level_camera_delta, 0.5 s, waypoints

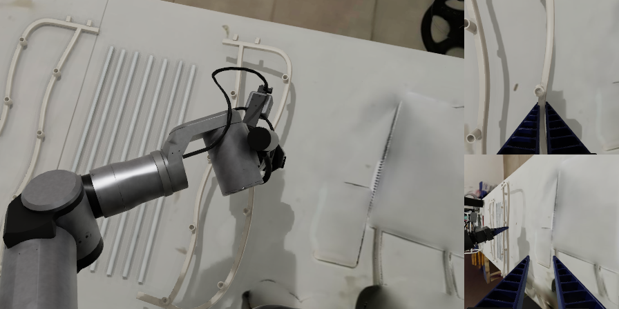R 438 959 198, -58 66 48, 69 71 -14, 36. L 56 1082 318, 23 93 30, 95 -13 -30, 10. Camera 1162, 0 96 28, 100 0 0

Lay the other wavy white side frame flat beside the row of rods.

R503502498499501499501 L498522494503501514490
